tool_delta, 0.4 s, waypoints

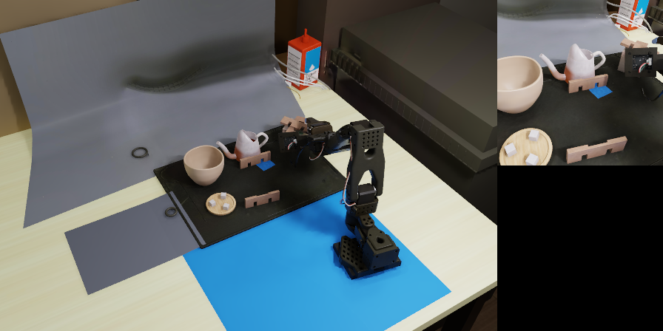R 134 698 909, -22 50 84, 13 87 -48, 35. Camera 758, 0 66 75, 100 0 0

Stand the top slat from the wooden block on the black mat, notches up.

R500482499498500501477
